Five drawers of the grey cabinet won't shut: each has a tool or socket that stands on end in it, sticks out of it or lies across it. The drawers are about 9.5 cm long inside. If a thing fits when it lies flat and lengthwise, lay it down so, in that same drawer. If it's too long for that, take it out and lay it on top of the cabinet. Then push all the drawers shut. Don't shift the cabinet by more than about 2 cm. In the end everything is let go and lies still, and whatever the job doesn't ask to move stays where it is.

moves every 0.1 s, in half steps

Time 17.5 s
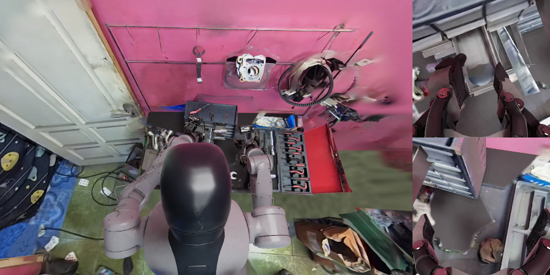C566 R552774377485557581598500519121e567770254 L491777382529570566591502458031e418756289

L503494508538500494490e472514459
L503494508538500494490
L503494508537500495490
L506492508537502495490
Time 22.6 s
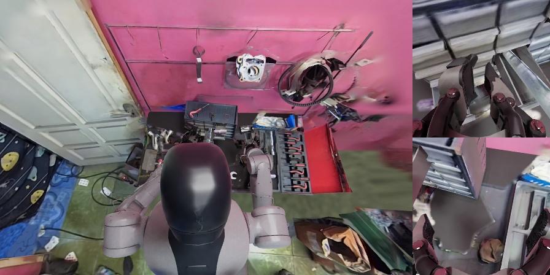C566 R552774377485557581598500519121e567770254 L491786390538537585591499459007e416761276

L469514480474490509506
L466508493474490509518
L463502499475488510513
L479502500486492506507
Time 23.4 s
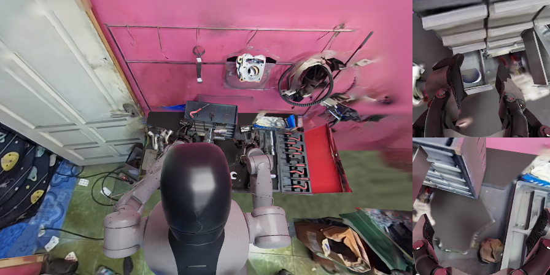C566 R552774377485557581598500519121e567770254 L481789388523563574596499471036e415759281

L492500500493498502512
L489504498492496503512
L484504499489494503507
L483504498489494503500
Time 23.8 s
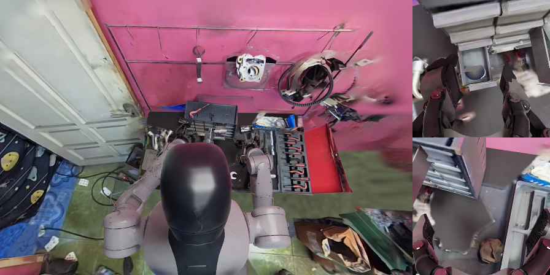C566 R552774377485557581598500519121e567770254 L478790387519568571597499474047e415758283

L484504499490496505500
L491504498492498503500
L496502499
hold
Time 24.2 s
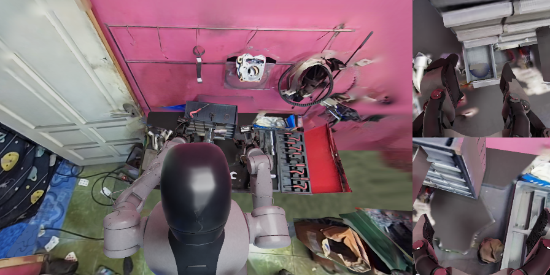C566 R552774377485557581598500519121e567770254 L477790387517571568597500475047e415757284

hold
hold
hold
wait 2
L500512503
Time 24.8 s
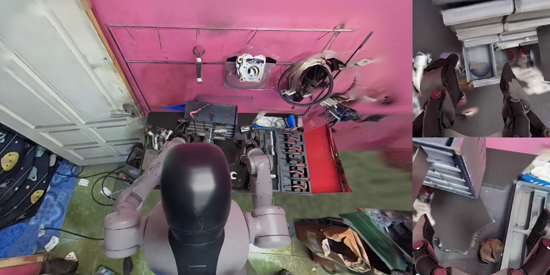C566 R552774377485557581598500519121e567770254 L476791387517572568597500476047e415757284

L500522506
L502520507
L503520503
L503518503
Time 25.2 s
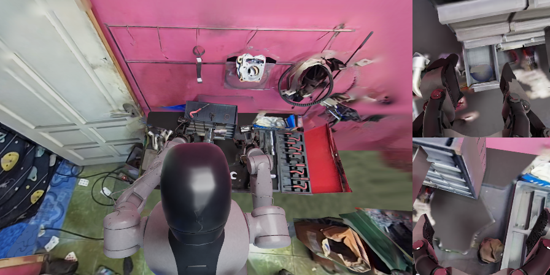C566 R552774377485557581598500519121e567770254 L476794389517572568597500476047e416758284

L503518500
L503516500
L503514500
L503512500
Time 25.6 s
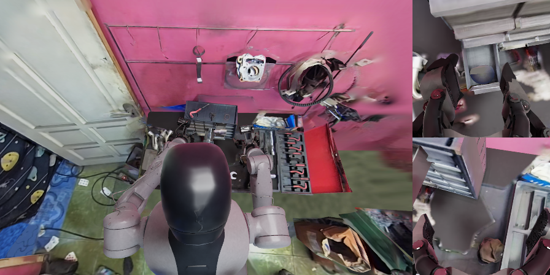C566 R552774377485557581598500519121e567770254 L476797389517572568597500476047e416758284

L504510498
L504508498503500500460
L504506498503500500460
L503504497500502500466
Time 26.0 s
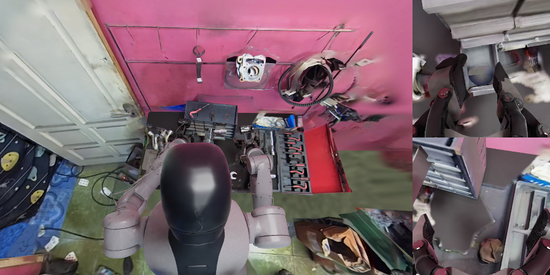C566 R552774377485557581598500519121e567770254 L476798389517571569597500476030e417758283

L500504497499502501471
L501504499500500500471
L501504499500500500471
L500504497
L500504497
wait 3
L499500489
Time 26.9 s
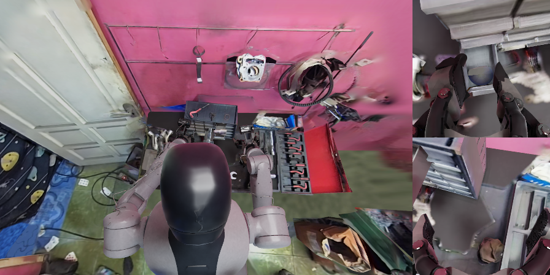C566 R552774377485557581598500519121e567770254 L477798389517571569597500476030e417758283

L499498477
L497496473
L497496473
L496494483
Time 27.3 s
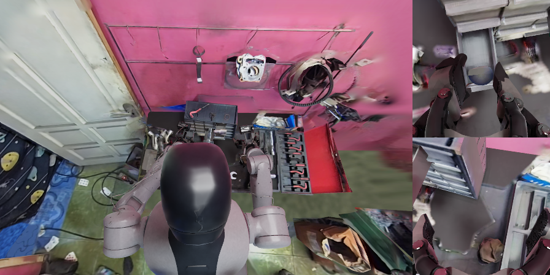C566 R552774377485557581598500519121e567770254 L476798384517571568597500476030e414759280

L497494492
L499492504517504499490
L502490513533508500490
L502494510537508498490
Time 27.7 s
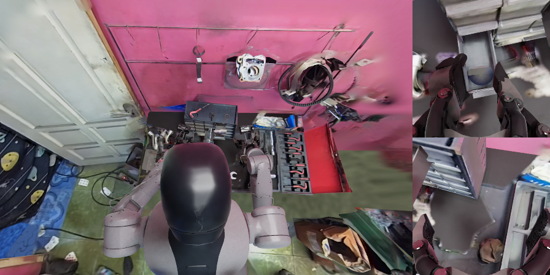C566 R552774377485557581598500519121e567770254 L477797385520560577596503473030e412760275

L501492511537508498490
L498496511537508501490
L499494513538508499490
L501496511537510498490
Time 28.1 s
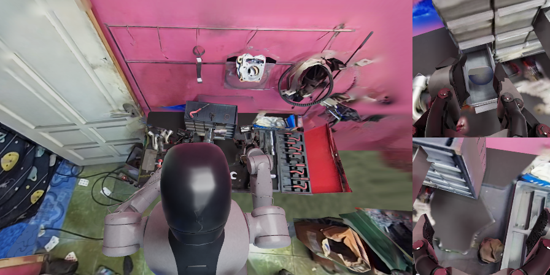C566 R552774377485557581598500519121e567770254 L477795387526536589594510468030e411761269

L498496511537508498490
L496494513538508499490
L499496513537508501490
L500498508521504500523
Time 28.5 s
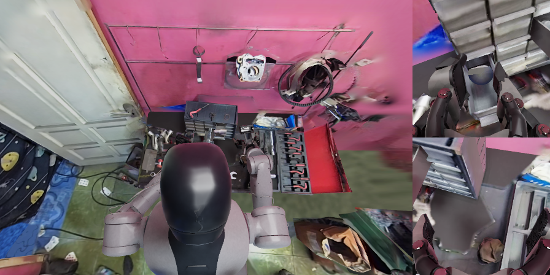C566 R552774377485557581598500519121e567770254 L477794389532512594592518466031e412762268

L499500507506500500523
L499500504500500500520
L496496504
L499492504
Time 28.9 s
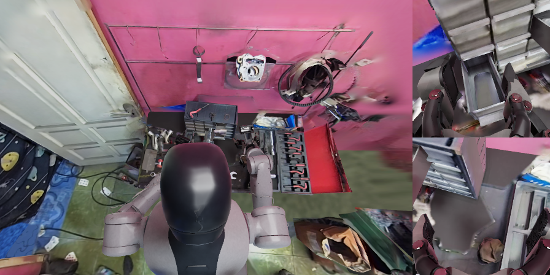C566 R552774377485557581598500519121e567770254 L477795389532511594592518466052e413762268

L499492504
L499494504
L499496504
hold
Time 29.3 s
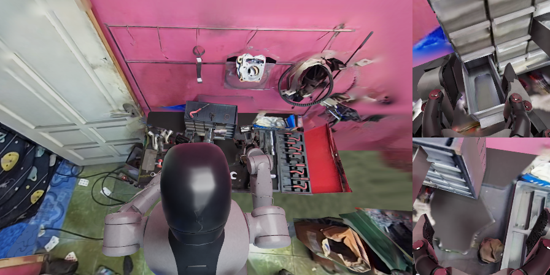C566 R552774377485557581598500519121e567770254 L478795390532511594592518466052e412762268

hold
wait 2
L497496470
L492492440
L494498449
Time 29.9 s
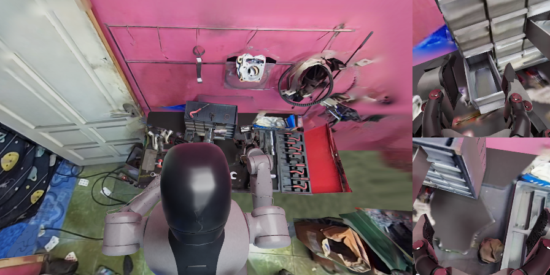C566 R552774377485557581598500519121e567770254 L476793384532511594592518466052e409762263

L497508446484504497471
L494508435474504493471
L492506440478504494482
L497534465478506494480
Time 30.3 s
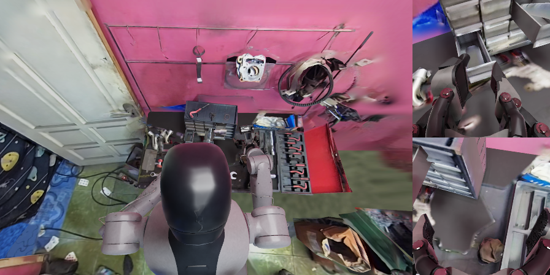C566 R552774377485557581598500519121e567770254 L476795373536523590592509461020e403760257

L496562483476506494483
L494552492481502497492
L498536511489502498495
L503532527490502496500
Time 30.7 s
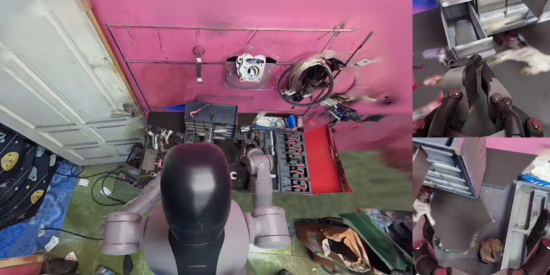C566 R552774377485557581598500519121e567770254 L476805373540533586591501458000e404760258

L501520549493500499500
L506506565
L504496547e526506528
L504496541e524506524
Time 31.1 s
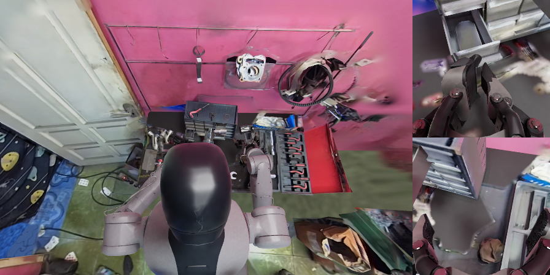C566 R552774377485557581598500519121e567770254 L477807382540535585591499458000e408761265

L504502544
L503498545
L500496527
L501498523
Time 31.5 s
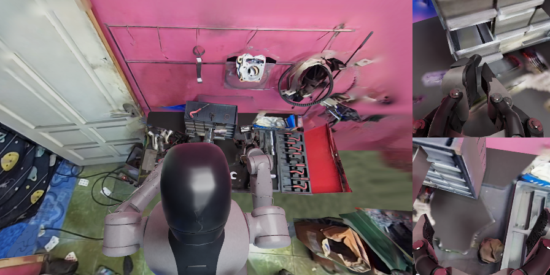C566 R552774377485557581598500519121e567770254 L477807389540535585591500458000e412761270

L503500524
L503498524
L501498520
L501498517
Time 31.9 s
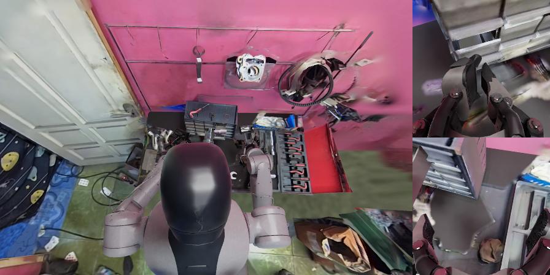C566 R552774377485557581598500519121e567770254 L478807393540535585591500458000e414761274

L501498517
L501498517
L502498515
L502498510
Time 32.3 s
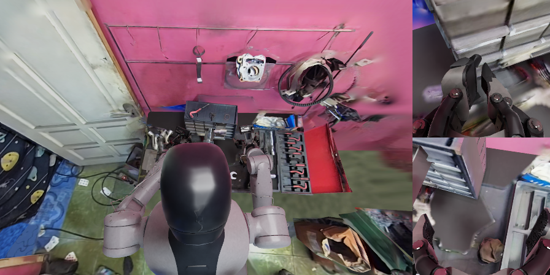C566 R552774377485557581598500519121e567770254 L478807396539536585591500458000e415761276

L500498506
hold
L500496503
L500496503
L500496503
L500496503
L500496503
L500496503
L500496503
L500496503
L500496503
L500496503
L500496503
R487494502501484499491 L492490479501500499514
